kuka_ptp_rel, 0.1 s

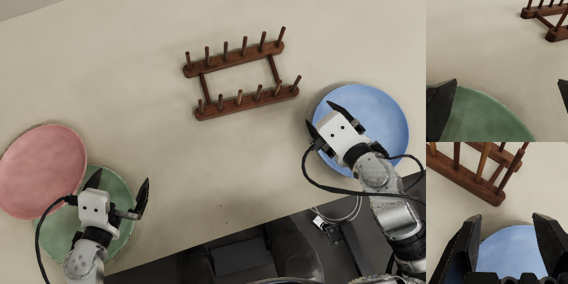R joints 3 -40 -9 -37 17 50 16, 296 -218 77, 84 15 -51, 36 -87 34, 46. L joints 7 33 14 -25 -29 35 -30, 282 165 56, 79 -48 -38, -47 -87 15, 84. Camera 147 31 836, 20 -6 -98, -27 -96 0

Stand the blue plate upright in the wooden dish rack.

R: PTP_REL {A1 4.87, A2 -2.99, A3 -2.79, A4 2.15, A5 -1.96, A6 -7.94, A7 4.14}
R: GRIP(38.9)
